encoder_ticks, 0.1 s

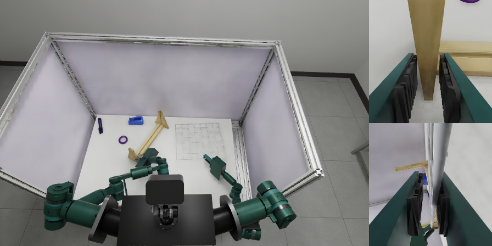R joints -109 100 117 -82 100 51 -19, 434 -233 81, 77 61 -22, -27 0 -96, 12. L joints 46 107 -23 -41 -2 106 -130, 426 232 77, 34 61 -72, 87 -49 0, 19. Camera -167 -36 1487, 53 -3 -85, -2 -100 3
802,3185,3376,1116,3180,2629,1834,12,2569,3263,1784,1580,2028,3252,573,19

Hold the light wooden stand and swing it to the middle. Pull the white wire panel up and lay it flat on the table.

799,3179,3368,1095,3141,2611,1892,54,2568,3261,1784,1576,2025,3253,583,50
